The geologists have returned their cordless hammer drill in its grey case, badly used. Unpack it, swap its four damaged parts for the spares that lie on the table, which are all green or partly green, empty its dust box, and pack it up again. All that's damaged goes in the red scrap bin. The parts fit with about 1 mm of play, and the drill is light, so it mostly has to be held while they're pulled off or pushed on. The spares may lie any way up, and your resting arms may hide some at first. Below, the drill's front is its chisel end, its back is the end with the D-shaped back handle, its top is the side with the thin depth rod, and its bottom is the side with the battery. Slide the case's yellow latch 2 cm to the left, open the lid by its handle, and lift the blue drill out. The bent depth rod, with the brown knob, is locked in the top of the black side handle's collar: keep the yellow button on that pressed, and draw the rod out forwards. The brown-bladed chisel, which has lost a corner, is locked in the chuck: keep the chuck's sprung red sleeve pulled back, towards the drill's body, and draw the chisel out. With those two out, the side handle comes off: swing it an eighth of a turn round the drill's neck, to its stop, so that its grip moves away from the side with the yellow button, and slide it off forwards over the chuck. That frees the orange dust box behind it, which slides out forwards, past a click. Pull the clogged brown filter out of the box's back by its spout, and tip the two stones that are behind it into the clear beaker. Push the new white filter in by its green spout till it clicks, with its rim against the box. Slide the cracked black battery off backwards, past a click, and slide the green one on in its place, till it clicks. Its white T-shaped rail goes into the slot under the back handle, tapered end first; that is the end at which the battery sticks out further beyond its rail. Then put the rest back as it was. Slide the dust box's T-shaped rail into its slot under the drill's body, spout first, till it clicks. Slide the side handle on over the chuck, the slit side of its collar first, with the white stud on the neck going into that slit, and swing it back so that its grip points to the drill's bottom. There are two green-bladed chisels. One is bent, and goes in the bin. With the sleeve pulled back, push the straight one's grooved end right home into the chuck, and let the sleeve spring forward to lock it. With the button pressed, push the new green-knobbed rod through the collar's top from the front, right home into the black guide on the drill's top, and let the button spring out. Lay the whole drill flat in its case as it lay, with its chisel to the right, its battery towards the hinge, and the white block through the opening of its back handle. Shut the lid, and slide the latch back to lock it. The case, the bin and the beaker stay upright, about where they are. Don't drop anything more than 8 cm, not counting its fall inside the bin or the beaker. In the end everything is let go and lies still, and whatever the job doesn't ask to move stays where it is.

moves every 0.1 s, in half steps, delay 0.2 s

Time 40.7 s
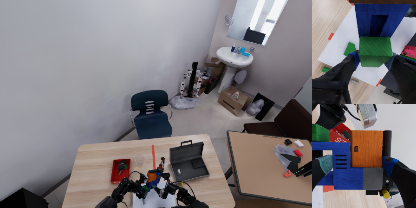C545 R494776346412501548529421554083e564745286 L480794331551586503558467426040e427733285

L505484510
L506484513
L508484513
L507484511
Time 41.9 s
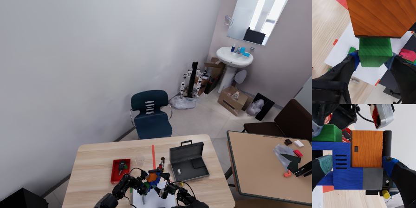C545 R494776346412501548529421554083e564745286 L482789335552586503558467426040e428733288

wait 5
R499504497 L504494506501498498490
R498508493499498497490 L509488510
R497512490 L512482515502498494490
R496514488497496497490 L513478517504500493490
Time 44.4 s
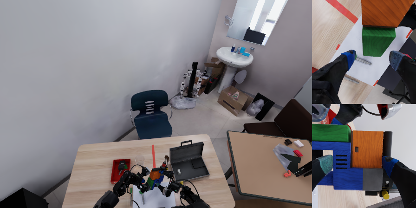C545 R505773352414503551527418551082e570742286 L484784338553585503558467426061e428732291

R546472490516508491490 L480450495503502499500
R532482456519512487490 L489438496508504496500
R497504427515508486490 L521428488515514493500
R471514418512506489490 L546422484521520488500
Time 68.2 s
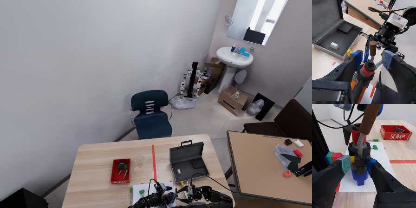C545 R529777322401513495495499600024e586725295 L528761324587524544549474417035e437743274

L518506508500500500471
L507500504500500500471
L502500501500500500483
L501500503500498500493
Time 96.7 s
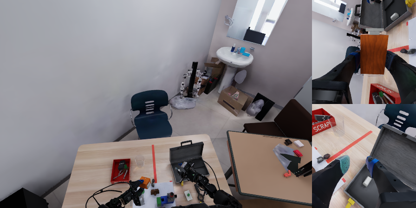C545 R534766367437541567571495570029e590720291 L479758335574521564511590458038e413711273

R453458533447532526500 L452468524545506486490e520548486
R432448508444512527500 L454452522545506486490e525556477
R413440487445494532500 L449440525546504484490
R402434466450478534500e449532544 L457450521536502487490
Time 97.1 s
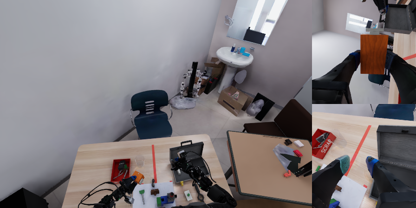C545 R525758374444558559583536543029e584725298 L468748340580484558523597496038e416718273

R399434457452472534500e429548539 L470466515526502492490
R396436452449470538500 L485484507514500496490
R394434451448470539500 L494496506e517526489
R396436452449470538500 Le518526485
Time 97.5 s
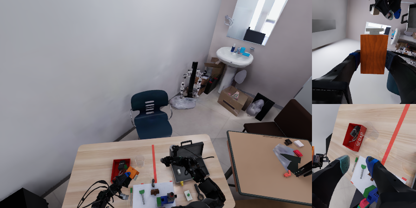C545 R507748367425558530566565538029e574731306 L462741342579468552530595513038e419725272

R399438451449470538500 L498504499
R411458463463476528500 L501506498
R422478473475484519500 L501506498
R444500483487492508500e441508499 L500504500e517522487
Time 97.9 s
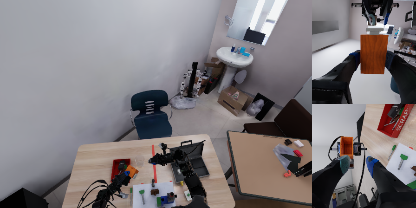C545 R486736357409541496539589522029e555737313 L462739343579466552530594516038e421728271

R455510489493496502500e451510494 Le520526486
R479508495 L495498502
R494506498
R500506500
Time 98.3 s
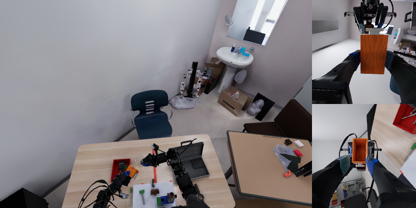C545 R475735354407534487532593516029e544738314 L462740343579466552530594515038e423730270

R500504500
R502506501
R502506501
hold
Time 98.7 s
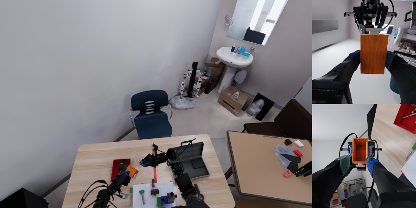C545 R474735354407534487532593516029e543738314 L461740343579467552530594515038e423730270

hold
hold
hold
R520494503
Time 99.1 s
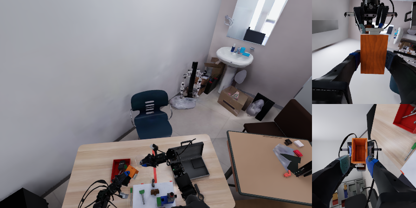C545 R474735354407534487532593516029e544738314 L462740343579467552530594515038e424731269

R539486505
R558504505513502487500
R561522500527500477500
R570552492540500463500
R573572489550500454500
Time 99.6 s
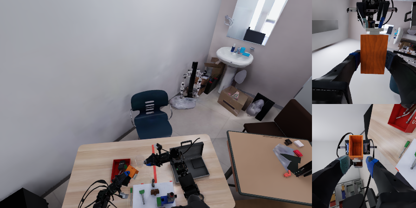C545 R483736355409540490537591520029e549738313 L462740343579467552530594515038e424731269

R577578486553500450500
R574574487555500451500
R574576487553498450500
R573574485553498450500e580482445
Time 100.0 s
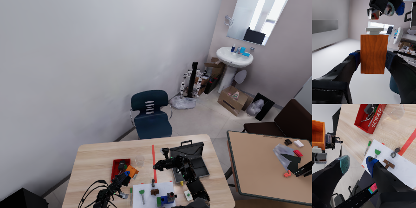C545 R501752355430570514567557548029e563738305 L462740343579467552530594515038e424731269

R568570485550498454500e572478444
R563566482545498456500
R542548483531498471500
R526532486519498481500
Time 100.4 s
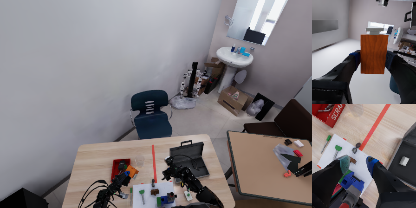C545 R515764354454580539579516559029e575736296 L462740343579467552530594515038e424731269

R510512495510500491500
R501504496
R497498497
hold
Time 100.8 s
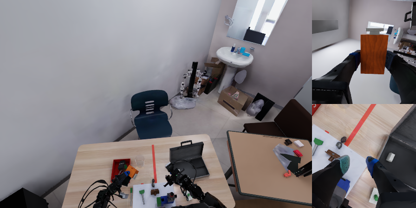C545 R519770352464580549579499561029e578735290 L462740343579467552530594515038e424731269

hold
hold
hold
hold
hold
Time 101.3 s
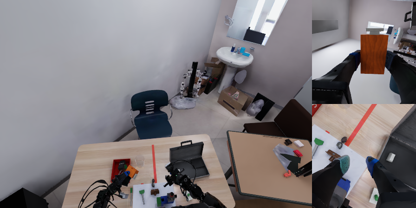C545 R519769352464580549579499561029e579734290 L462740343579467552530594515038e424731269

hold
R520498490494492494500
R539498478486486485500
R572498461478478471500
R590496453472470463500
R602528450469470460500
R597558451471470462500
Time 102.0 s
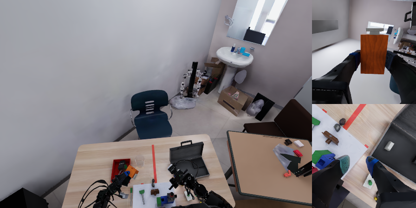C545 R532771344474592530568496573029e584728290 L462740343579467552530594515038e424731269

R591588449470474464500
R584600451471476467500
R564594463477482475500
R545584473482488483500
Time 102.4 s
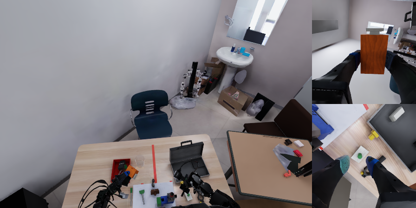C545 R549784335494599509551495586029e588724290 L462740343579467552530594515038e424731269

R518566485490496492500
R507552492
R497528497
R499512496
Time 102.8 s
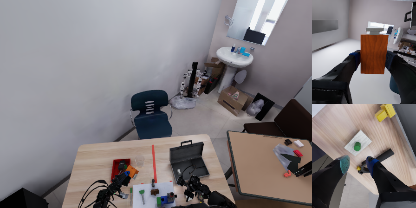C545 R555798332502600502546497589029e586726290 L462740343579467552530594515038e424731269

R498504499
R498502499
R496502499
R496502499
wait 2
